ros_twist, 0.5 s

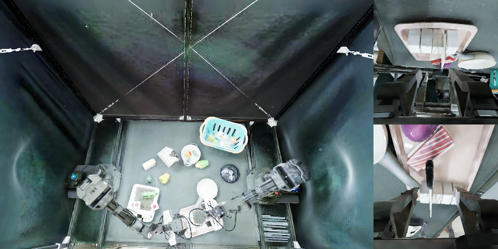R -169 -111 85, -12 39 -91, -95 -31 -1, 50. L -204 -11 92, 21 -76 -61, 96 29 -3, 42. Camera -206 -1 1244, 44 -1 -90, 2 -100 2

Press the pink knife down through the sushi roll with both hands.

right_twist: {linear: {x: -0.001, y: 0.000, z: -0.022}, angular: {x: 0.00, y: 0.00, z: -0.01}}
right_gripper: {position: 0.037}
left_twist: {linear: {x: 0.001, y: -0.001, z: -0.022}, angular: {x: -0.01, y: -0.01, z: -0.01}}
left_gripper: {position: 0.030}
